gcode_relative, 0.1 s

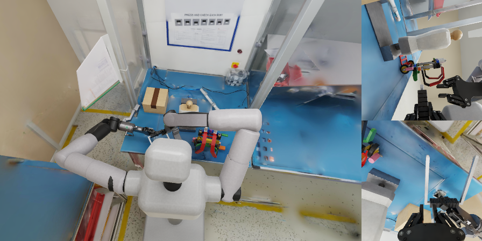R 329 67 175, 28 18 -94, -53 85 0, 18. L 341 135 124, -12 -99 -11, -18 -8 98, 22. Camera -199 -34 1173, 52 3 -85, 7 -100 1

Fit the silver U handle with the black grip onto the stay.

T1 G91 G1 X-0.4 Y0.0 Z0.0 A0.1 B0.2 C-0.1 S18.4
T2 G91 G1 X0.0 Y0.0 Z0.0 A0.0 B0.0 C0.0 S0.0
